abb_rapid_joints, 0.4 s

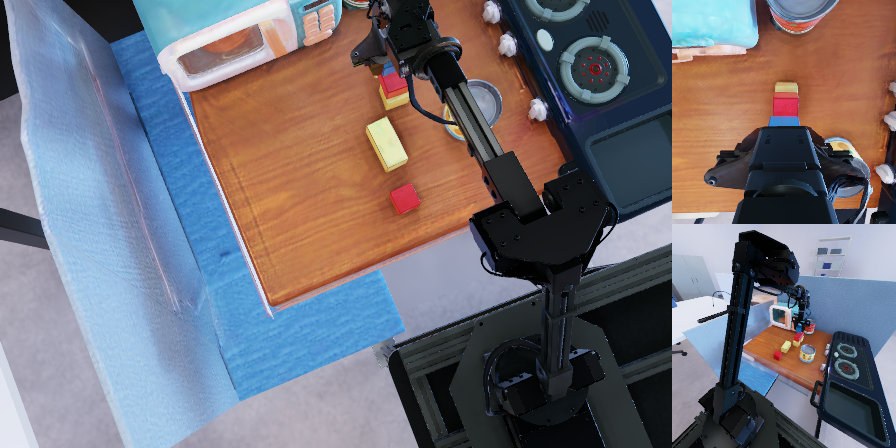R joints 3 27 -11 1 71 2, 405 28 97, 0 0 -100, 1 -100 0, 29. Camera 149 188 956, 11 -4 -99, -34 -94 0
MoveAbsJ [3.3,27.5,-11.1,0.9,71.4,1.9], vmax, fine, tool0;
g_MoveTo 28.7;

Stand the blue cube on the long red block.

MoveAbsJ [3.1,27.9,-10.6,0.7,70.4,2.2], vmax, fine, tool0;
g_MoveTo 17.2;
